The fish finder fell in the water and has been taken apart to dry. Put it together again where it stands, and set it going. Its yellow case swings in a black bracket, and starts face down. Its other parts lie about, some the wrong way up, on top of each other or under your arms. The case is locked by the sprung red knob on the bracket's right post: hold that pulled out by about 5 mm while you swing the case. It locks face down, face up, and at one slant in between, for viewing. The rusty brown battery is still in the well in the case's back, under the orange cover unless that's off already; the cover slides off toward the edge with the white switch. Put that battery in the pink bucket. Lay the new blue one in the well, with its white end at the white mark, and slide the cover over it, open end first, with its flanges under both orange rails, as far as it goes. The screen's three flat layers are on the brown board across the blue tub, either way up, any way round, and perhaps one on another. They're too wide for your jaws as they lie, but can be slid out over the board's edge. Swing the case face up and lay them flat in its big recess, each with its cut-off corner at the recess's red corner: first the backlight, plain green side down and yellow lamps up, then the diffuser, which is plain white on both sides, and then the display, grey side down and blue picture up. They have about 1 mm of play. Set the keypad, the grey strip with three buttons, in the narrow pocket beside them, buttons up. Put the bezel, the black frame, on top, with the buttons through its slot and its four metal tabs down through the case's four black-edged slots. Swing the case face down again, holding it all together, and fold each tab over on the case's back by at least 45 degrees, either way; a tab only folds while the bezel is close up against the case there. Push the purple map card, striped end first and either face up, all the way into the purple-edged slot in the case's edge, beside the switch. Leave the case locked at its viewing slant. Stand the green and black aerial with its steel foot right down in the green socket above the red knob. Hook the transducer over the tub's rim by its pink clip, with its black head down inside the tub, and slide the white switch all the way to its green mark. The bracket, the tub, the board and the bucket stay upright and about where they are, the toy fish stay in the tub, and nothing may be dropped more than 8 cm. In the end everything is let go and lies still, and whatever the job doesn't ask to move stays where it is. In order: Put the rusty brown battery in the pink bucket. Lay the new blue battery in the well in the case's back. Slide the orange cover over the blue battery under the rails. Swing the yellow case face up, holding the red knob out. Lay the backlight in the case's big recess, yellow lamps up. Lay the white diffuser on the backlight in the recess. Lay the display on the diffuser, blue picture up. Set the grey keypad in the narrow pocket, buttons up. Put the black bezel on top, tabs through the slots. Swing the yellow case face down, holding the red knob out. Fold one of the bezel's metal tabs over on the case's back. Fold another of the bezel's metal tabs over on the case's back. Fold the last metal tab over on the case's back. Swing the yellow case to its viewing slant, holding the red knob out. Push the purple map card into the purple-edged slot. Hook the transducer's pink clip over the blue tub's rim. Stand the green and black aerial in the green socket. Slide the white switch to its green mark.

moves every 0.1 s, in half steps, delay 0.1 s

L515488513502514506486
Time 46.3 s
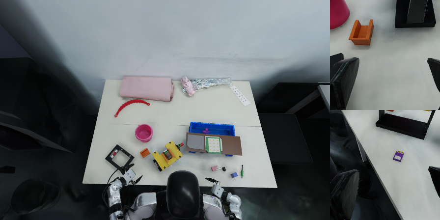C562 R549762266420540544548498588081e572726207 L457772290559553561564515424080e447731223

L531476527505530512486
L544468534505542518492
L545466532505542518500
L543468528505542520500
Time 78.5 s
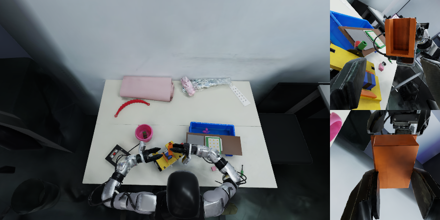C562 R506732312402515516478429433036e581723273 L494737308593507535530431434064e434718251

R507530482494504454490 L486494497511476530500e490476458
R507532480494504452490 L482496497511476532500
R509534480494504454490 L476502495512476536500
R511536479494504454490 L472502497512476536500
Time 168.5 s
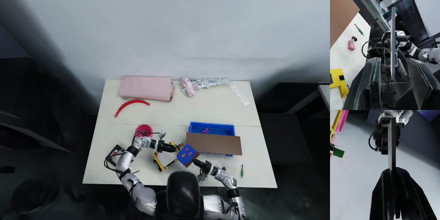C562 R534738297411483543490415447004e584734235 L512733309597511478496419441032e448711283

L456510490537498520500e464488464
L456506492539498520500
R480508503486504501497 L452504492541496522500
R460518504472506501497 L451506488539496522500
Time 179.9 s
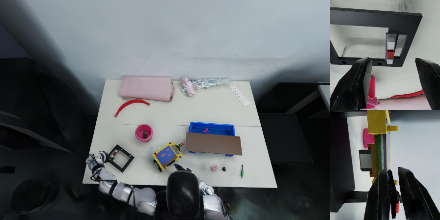C562 R511760295423507564496400506010e568745227 L414766310518594528415500552051e436702267

L498500500
hold
hold
hold
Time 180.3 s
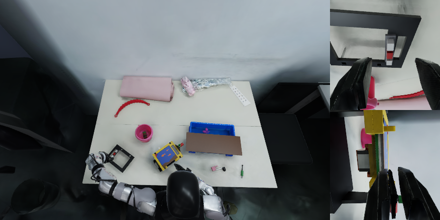C562 R511760295423507564496400506010e568745228 L413766310518594529414500552051e436702267

hold
L502516504502500502494
L504534508502498504494
L506540510502498502487
L507536514502500500487
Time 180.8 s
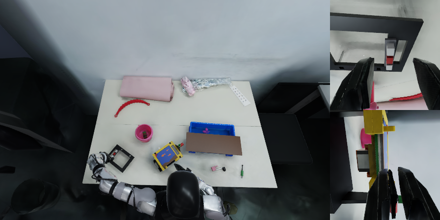C562 R511760295423507564496400506010e568745228 L414771310516594529414499551042e436704268

L503524512502500500487
L500514510502500500487
L498504504502498500487
L500500502500500500487
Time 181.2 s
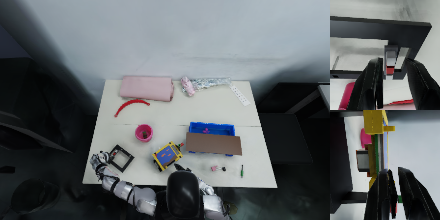C562 R511760295423507564496400506010e568745228 L414774312516594530414498551020e437708270

L502500500500500500488
L500500500500500500490
L500500498500500500492
L498500498500500502494
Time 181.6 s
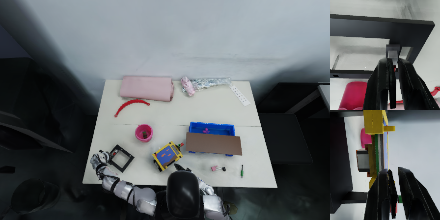C562 R511760295423507564496400506010e569745228 L415774312516594530414499551009e437708270

R512494499484498505500 L500500498500500500495
R526486501468498509500 L500500500500500500495
R534476502459498516500 L506470502500498498495
R534472502457498518500 L512440503500496498504e496436490
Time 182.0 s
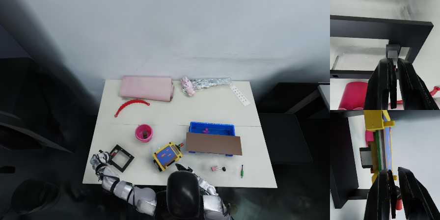C562 R515758295423515561499403523010e572743228 L415770314516593532414497550009e437704269

R522480501471498513500 L520456499e498446494
R520480503477498513500 L535490484494488494500
R520482503478498511500 L557508487494480490500
R524482503474498511500 L582492506501476486500
